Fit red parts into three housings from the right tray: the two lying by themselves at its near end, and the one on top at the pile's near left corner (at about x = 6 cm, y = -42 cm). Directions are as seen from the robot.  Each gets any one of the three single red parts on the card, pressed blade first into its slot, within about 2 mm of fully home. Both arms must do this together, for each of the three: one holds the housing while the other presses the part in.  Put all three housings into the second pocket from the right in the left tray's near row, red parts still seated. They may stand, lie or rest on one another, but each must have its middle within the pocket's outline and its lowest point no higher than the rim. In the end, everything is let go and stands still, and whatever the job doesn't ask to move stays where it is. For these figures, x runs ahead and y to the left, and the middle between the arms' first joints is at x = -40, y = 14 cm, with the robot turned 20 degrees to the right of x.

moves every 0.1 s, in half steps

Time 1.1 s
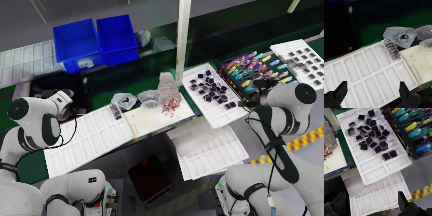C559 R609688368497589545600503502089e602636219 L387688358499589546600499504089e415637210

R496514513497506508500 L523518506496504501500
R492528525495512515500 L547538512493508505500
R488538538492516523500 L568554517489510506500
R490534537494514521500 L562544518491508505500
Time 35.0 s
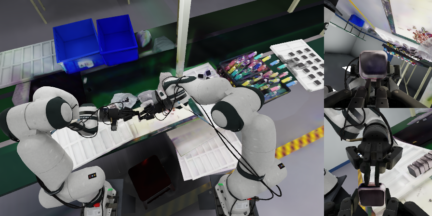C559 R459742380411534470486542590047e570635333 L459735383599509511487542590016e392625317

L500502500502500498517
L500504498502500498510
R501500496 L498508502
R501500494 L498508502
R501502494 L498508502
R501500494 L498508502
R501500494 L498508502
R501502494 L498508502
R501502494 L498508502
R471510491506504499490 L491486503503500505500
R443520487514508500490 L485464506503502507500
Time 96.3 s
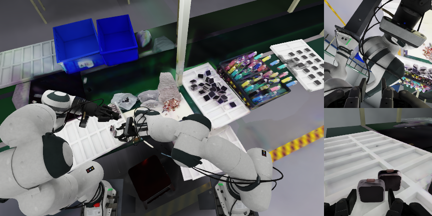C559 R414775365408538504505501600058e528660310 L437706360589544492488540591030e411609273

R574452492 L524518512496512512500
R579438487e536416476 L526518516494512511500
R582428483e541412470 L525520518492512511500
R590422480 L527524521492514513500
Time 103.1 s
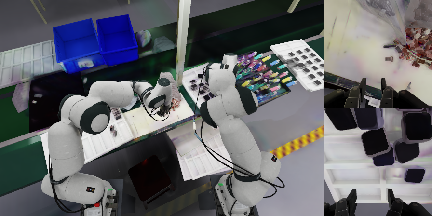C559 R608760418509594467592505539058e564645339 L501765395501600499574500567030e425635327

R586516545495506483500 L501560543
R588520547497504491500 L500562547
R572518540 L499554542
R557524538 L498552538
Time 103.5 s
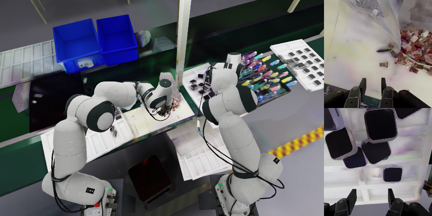C559 R621763423514593465594499534058e568651345 L503772400501600500576499565030e428641331

R539528535 L496546536
R527530533496494499500 L494542534
R521530530496494501500 L493538531
R518528527 L493534527
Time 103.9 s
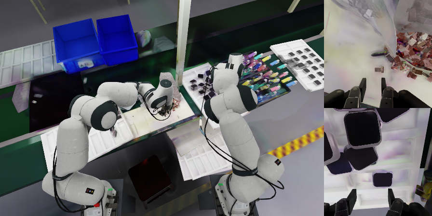C559 R626766426515592465594498535058e571656349 L503776402501600500576499565030e429645334

R516524525 L492532525
R513520522 L490530523
R511516522 L490528523
R509516522 L488526522
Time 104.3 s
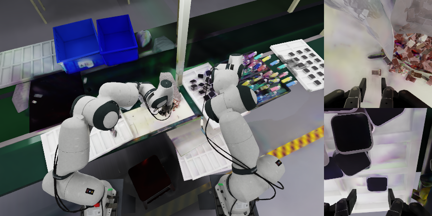C559 R628769427516592464594498535058e573659351 L504777403501600500576499565030e430647335

R509516522 L488526522
R505514519 L489524520
R501510516 L487522516
R498506514 L488518514
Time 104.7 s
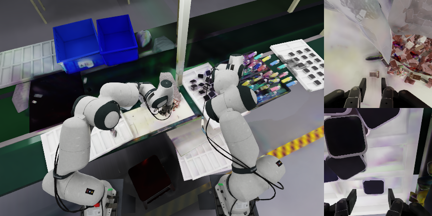C559 R630771428516592464593498536058e574660352 L504779405501600500576499565030e430648336

R496504512 L486516514
R496502510 L486516514
R499502506 L486516514
L488514512
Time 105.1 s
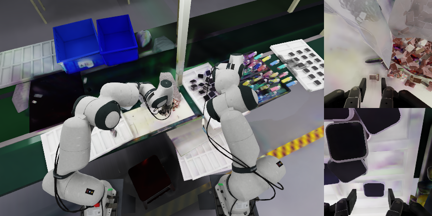C559 R629771430514592464593500536058e576661353 L503780406500600500575500566030e431649336

L493510507
L496506501
L498500500
hold
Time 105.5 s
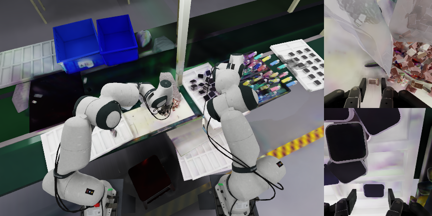C559 R629771430514592464593500536058e576661353 L503781407500600500575500566030e431650337

L498496498
L496496497
L496498497
L494498497
L494498497
L496498497
L496496497
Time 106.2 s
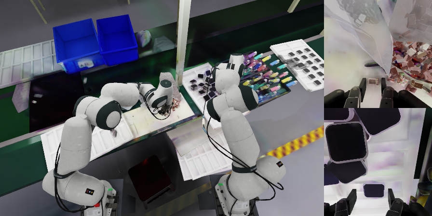C559 R629771430514592464593500536058e576661353 L503781406500600500575500566030e431650337

L498496498
L498496498
L498496498
R506512491 L500498498
R509522485 L500500498
R511530480500502500500 L500502498
R509528485 L500502498
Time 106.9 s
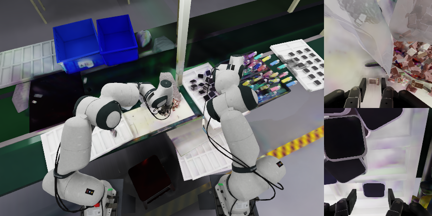C559 R630773428514592463593500536058e576662353 L503781406500600500575500566030e431650337

R508528491 L500504498
R505526497 L500506498
R503526496506500501500 L500506498
R503526496506500501500 L500508498
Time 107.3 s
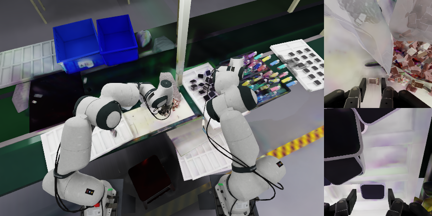C559 R631776426515591462594500535058e576663353 L503781406500600500575500566030e431650337

R503528496506500501500 L500508498
R500528498506498501500 L500510498
R500524500506498501500 L500510498
R500518502506498503500 L500508498
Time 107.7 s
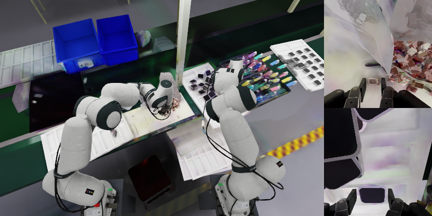C559 R631779425515591462594500535058e575663353 L503782406500600500575501566030e431650337

R499512504506500503500 L500508498
R499508504506500503500 L500508498
R501506504506500501500 L500508498
R501506504506500501500 L502508498
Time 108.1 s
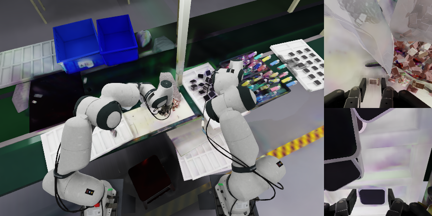C559 R631779425515592463594499535058e575663354 L503782406499600500575501566030e431650337

R500506502 L502506498
R498502502 L502506500
R496500499 L502504502
R496498499 L504502503
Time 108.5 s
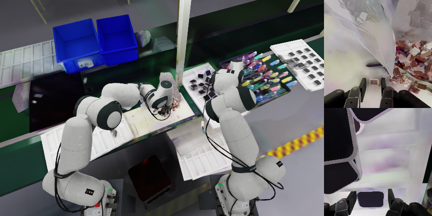C559 R632780425515592464593499535058e575663353 L502783406499600499575501566030e431651337

R496496499 L504500503
R496496499 L504498503
R498496500 L504498503
R498496500 L504498503
L504498503
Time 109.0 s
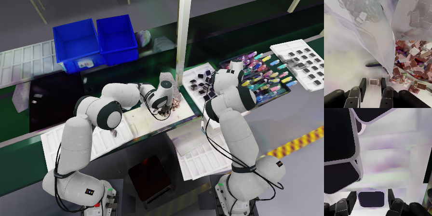C559 R631780426515592464593499536058e575663353 L503783406499600499575501566030e431651337

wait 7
L500504500
L502508500500502500500
L502508500
L502508500
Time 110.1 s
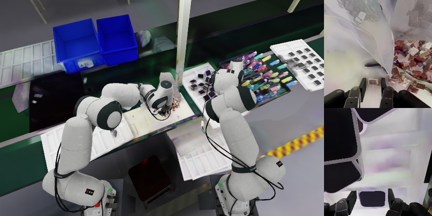C559 R631780425514592464594499535058e575663353 L503783406500600500575500566030e431651337

L500506502500502500470
L500504502500502500470
L500504502500502500472
L500504502500502500481
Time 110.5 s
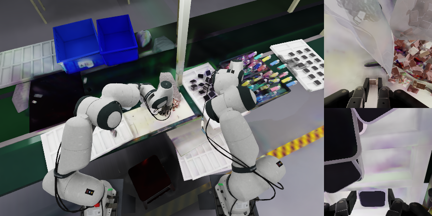C559 R631780425514592464594499535058e575663353 L503783406500600500575500566019e431651337

L500504502500502500482
L500504502500502500482
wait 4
L500498500
L500492500
L506492491500508500490
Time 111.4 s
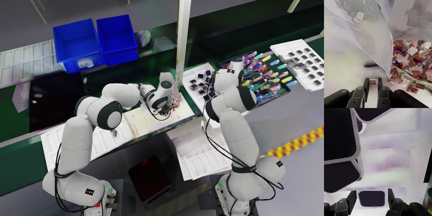C559 R631780425514592464594499535058e575663353 L503783406500600500576500565019e431651337

L510492486500514500490
L513494480500518500490
L513494480498514500490
L514494478498512500490
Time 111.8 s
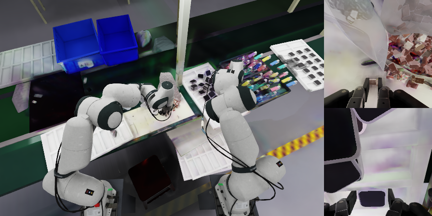C559 R631780425514592464594499535058e575663353 L504783406500600501581500559019e432651337

L514494476498514500490
L515494472498516500490
L515496468498516500490
L513496470498512500490
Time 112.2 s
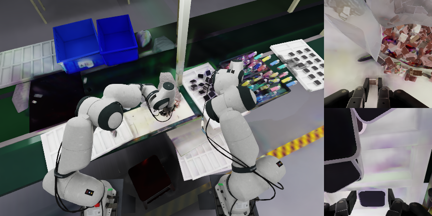C559 R631780425514592464594499535058e575663353 L506783404499600501585500553019e433651337

L508496475498508500490
L504496478
L501496480
L501496480
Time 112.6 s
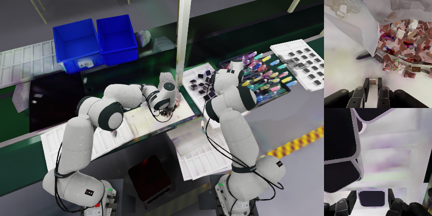C559 R631780425514592464594499535058e575663353 L507783404499600501586500551019e433651337

L501496480
L499496480
L497496483
L494496489
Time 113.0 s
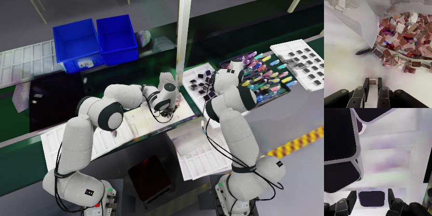C559 R631780425514592464594499535058e575663353 L508783402500600501586500550019e433651336

L493496493
L492496497
L494496501
L496496501
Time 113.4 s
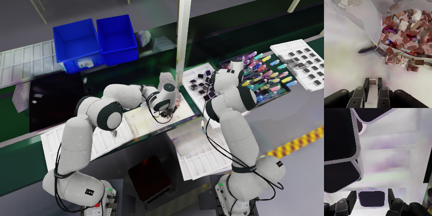C559 R631780426514592464593499535058e575663353 L507783401500600500586500550019e432650336

L497496504
L497496504
L499496504
L499496504
L499496504
L499496504
L501496504
L502496502
L502496502
L502496502
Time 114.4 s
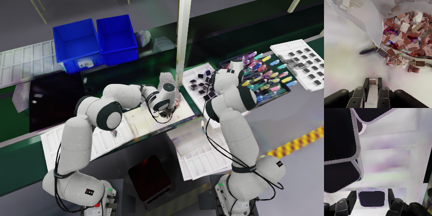C559 R631780426514592464593499535058e575663353 L507783401500600500586500551019e432650336

hold
hold
hold
hold
hold
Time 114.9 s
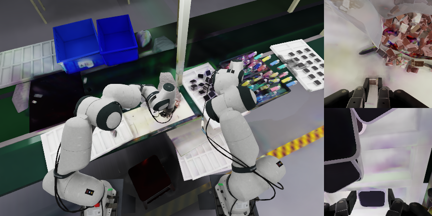C559 R631780425514592464594499535058e575663353 L507782401500600500586500551019e432650336

L500500500498500500519
L502500500498500500519
L502500500498500500519
L500500500500500500512
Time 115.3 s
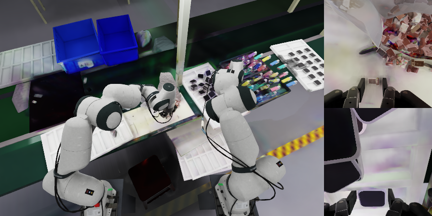C559 R631780425514592464594499535058e575663353 L507782401500600500586500551036e432650336

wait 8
L500500500
L502500500
L502500500500454500500
L502500500500410500500
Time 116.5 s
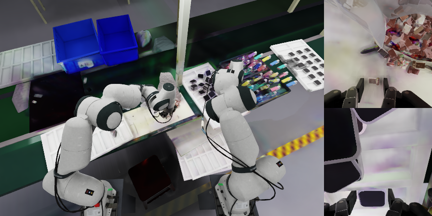C559 R631780425514592464594499535058e575663353 L506783401500600499580501560038e433650336

L502500502500374500500
L504498503502358500500
L506498503504352501500
L506500503504348501500
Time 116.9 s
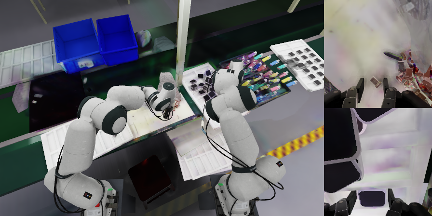C559 R631780425514592464594499535058e575663353 L506782401499600498532502595038e438648333

L504502503504346501500
L502504502504346501500
L500504502504392501500
L498506500504436501500e524496480
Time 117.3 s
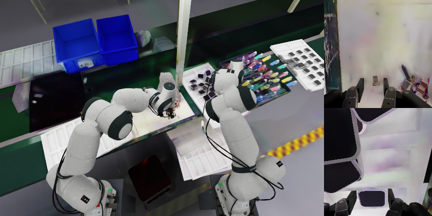C559 R631780425514592464594499535058e575663353 L507782401499600499458501591038e444647328

L502508502502470498490e523500485
L505508505502484498490
L507510507502492498492
L511510510
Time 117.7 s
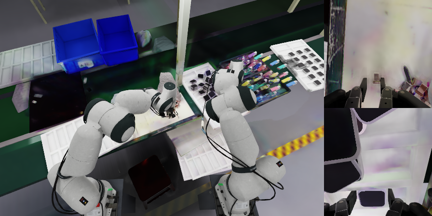C559 R631780425514592464594499535058e575663353 L508781402500600499450501587028e447647326

L513512510e530516489
L511516510e535518485
L509518508
L506522503
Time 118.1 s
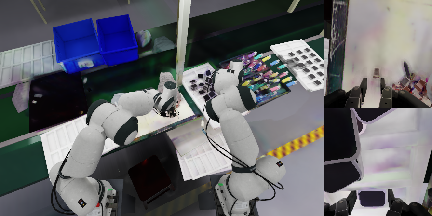C559 R631780425514592464594499535058e575663353 L510780402501600500448501585028e450647323

L501524504
L495526505
L493526507
L495524505
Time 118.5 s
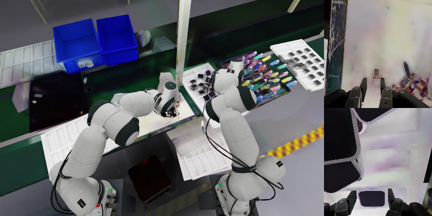C559 R631780425514592464594499535058e575663353 L510781403500600500449500586028e451648323

L499516504
L504508503
hold
L502496500
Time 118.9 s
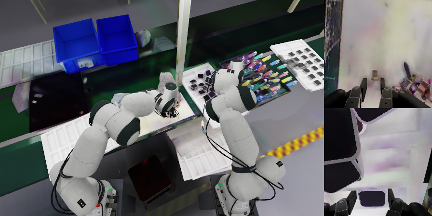C559 R631780425514592464594499535058e575663353 L510783403500600500449500586028e451650324

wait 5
L501498496
L501498496
hold
hold
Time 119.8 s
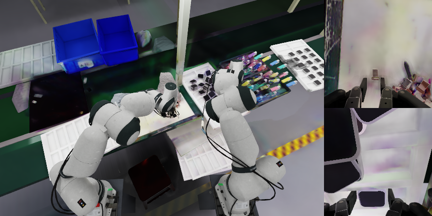C559 R631780425514592464594499535058e575663353 L510783403500600499449501586028e451650324

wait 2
L496502501
R500502500 L493506503500498500500
L493506503
L496506501e511504492
R500502500500500502460 L498504500500498500472e511504492
R500500500500500502460 L498504500502498502472
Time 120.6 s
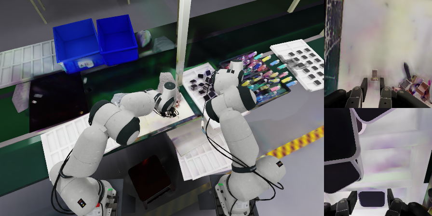C559 R631780425514592464594499535052e575663353 L510783403501600499448502586021e451650324

R500500500500500502460 L498504502503500505474
R500500500500500500460 L498504500503500505484
R498502500500500500460 L498504500502500502487
R498502500500500500460 L498504500502500502487
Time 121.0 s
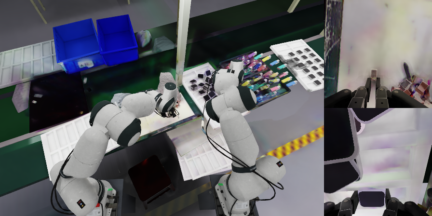C559 R631780425514592464594499535047e575663353 L510783403500600500448500586013e452649323

L498504502500500500487
L498504502
L498504502
L498504502
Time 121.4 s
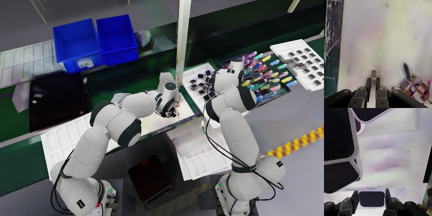C559 R631780425514592464594499535047e575663353 L510783403500600500448500586013e452649323

L500504502
R498480502 L500484502
R495460503 L500464502
R494422509 L497426491
R493386515 L497386479e489430445
R492396513 L496394475e490434448
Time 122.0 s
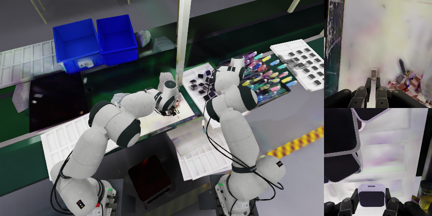C559 R632773427515592463593499536047e575661353 L510777405501600501448500586013e452647321

R489422508e505450481 L495416469
R490458498 L495450469
R493482491 L492476474
R494494489 L489488480
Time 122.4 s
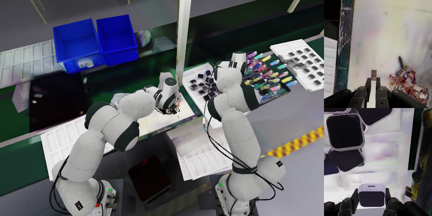C559 R631766429515592464593499536047e576658351 L510770403501600501448499586013e452642317

R496494489 L493488483
R495492491 L496484487
R497492493 L500482490
R497492495 L501486494
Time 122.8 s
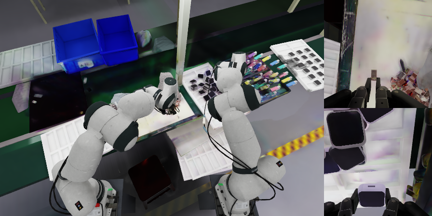C559 R631766427515592463594499535047e576657351 L509769401500600500448501586013e451641317

R496494497 L501494496
hold
L500504502
R501504504 L500506502
